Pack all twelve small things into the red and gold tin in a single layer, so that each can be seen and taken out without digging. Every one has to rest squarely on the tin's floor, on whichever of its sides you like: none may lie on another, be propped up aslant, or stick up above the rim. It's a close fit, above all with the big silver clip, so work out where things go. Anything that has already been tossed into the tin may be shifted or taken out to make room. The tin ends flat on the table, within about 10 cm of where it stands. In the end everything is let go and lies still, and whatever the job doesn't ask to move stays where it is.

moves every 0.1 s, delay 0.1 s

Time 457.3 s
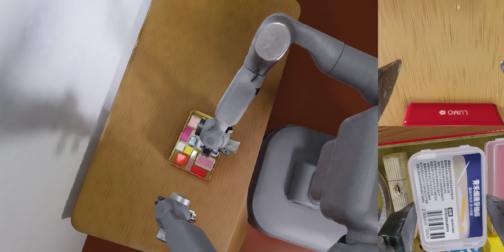C580 R523854292500600499460499408061e560719350 L490835230500600501409500540087e526692182

R502504497
hold
hold
hold
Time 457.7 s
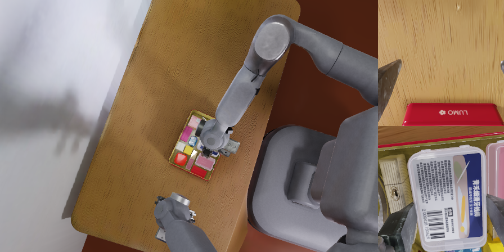C580 R524855291500600498459499409061e560722351 L490835230500600501409500540087e526692182

hold
R500499500501500500514
R500499500501500500509
R500500499500500500507
hold
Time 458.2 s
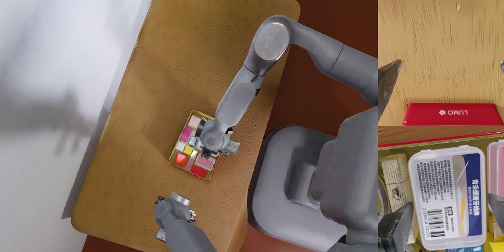C580 R524855291500600499459499409070e560722350 L490835230500600501409500540087e526692182

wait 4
R500495499
R500491500
R500482501
R500477503
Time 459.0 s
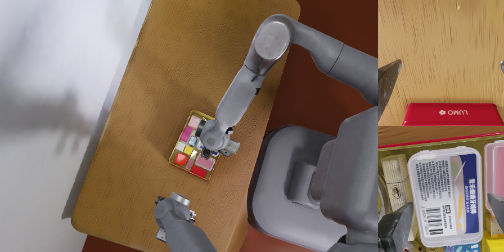C580 R524852291501600499459499409070e562719353 L490835230500600501409500540087e526692182

R503464514e514482523
R507455525e522475533
R512461543499500501519
R517472556499500501519
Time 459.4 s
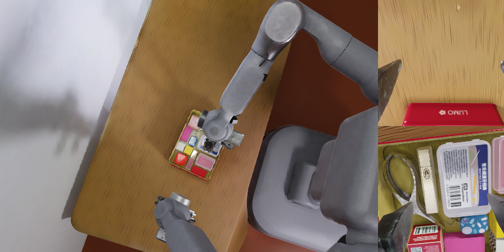C580 R526838300500600498460499408074e569712363 L490835230500600501409500540087e526692182

R523482569501501500514
R525486572
R525493573
R525499574
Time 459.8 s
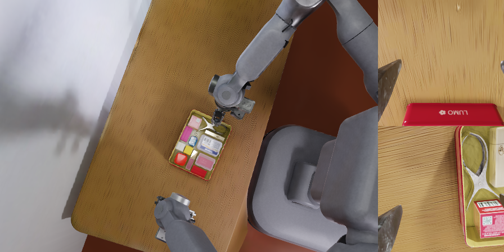C580 R535832329500600499460499408088e587705379 L490835230500600501409500540087e526692182

R523503564
R520503554
R514503536
R508503524
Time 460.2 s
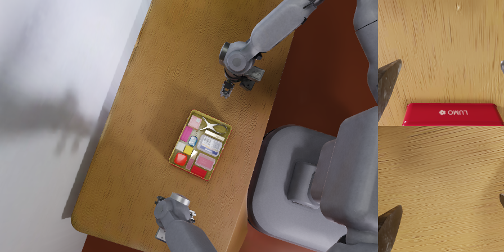C580 R543834350500600499459499409088e602704388 L490835230500600501409500540087e526692182

R503502510
R501500505
hold
hold
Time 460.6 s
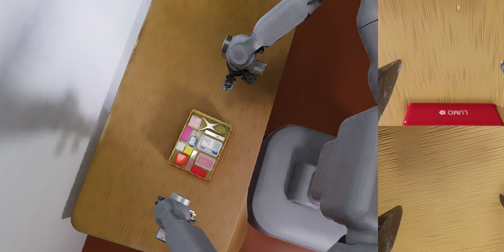C580 R544834353500600499459499409088e605704390 L490835230500600501409500540087e526692182

hold
hold
hold
hold
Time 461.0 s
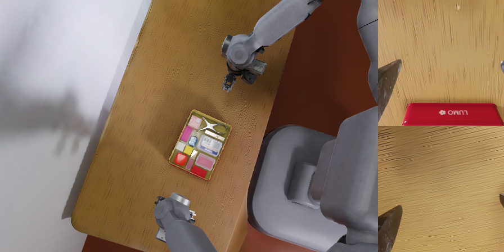C580 R544834353500600499459499409088e605704390 L490835230500600501409500540087e526692182

hold
hold
hold
hold
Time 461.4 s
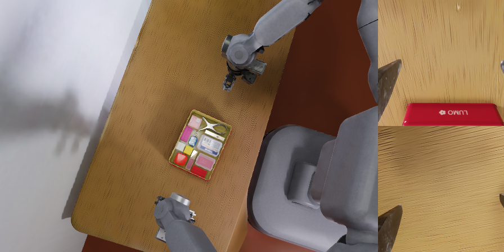C580 R544834353500600499459499409088e605704390 L490835230500600501409500540087e526692182

hold
hold
hold
hold
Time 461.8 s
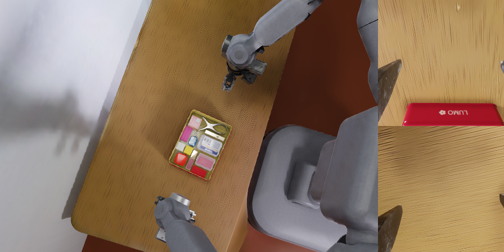C580 R544834353500600499459499409088e605704390 L490835230500600501409500540087e526692182

done
